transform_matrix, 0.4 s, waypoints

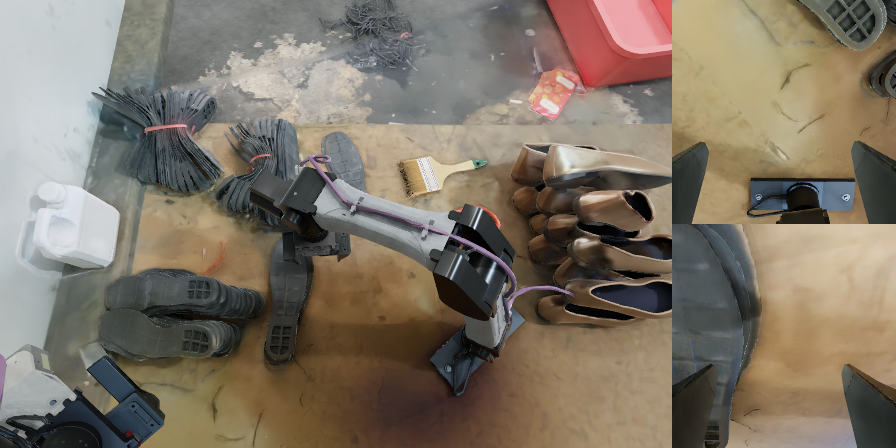R 334 -80 76, 3 -5 -100, -58 -81 2, 76. L 276 274 298, 45 0 -89, 1 -100 0, 87. Camera 167 13 821, 25 -21 -95, -64 -77 0
right matrix: 0.813 -0.581 0.035 0.334 -0.579 -0.814 -0.052 -0.080 0.059 0.022 -0.998 0.076; gripper: 0.076
left matrix: 0.894 0.015 0.448 0.276 0.015 -1.000 0.004 0.274 0.448 0.003 -0.894 0.298; gripper: 0.087

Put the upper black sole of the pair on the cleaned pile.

right matrix: 0.901 -0.414 0.132 0.394 -0.409 -0.910 -0.061 -0.234 0.145 0.001 -0.989 0.068; gripper: 0.077
left matrix: 0.893 0.015 0.449 0.276 0.015 -1.000 0.004 0.274 0.449 0.003 -0.894 0.298
